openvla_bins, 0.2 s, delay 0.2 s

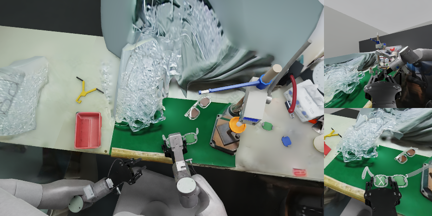R 46 139 979, -14 -52 84, 98 -21 3, 59. L -78 199 846, 83 -54 -11, 50 83 -25, 25. Camera 1003, 0 -29 -96

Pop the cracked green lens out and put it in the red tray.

128 128 128 128 129 129 143 128 128 128 128 128 128 93
